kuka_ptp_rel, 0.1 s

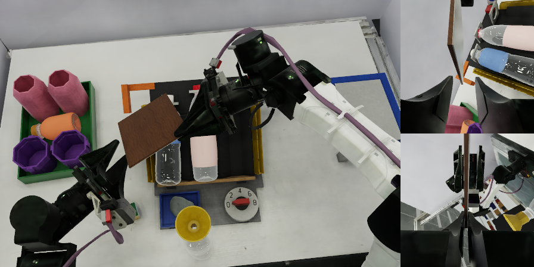R joints 31 109 102 -38 -62 79, 291 59 312, -17 93 -34, -44 -38 -81, 5. L joints -2 47 21 28 49 53, 288 187 246, 63 -77 1, -44 -37 -82, 37. Camera 5 46 888, 43 -3 -90, -10 -99 -2

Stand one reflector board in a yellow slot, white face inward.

R: PTP_REL {A1 -0.03, A2 0.17, A3 -0.09, A4 0.06, A5 -0.22, A6 0.04}
R: GRIP(0.0)
L: PTP_REL {A1 -1.92, A2 2.13, A3 0.77, A4 1.33, A5 -2.28, A6 0.14}
L: GRIP(37.5)
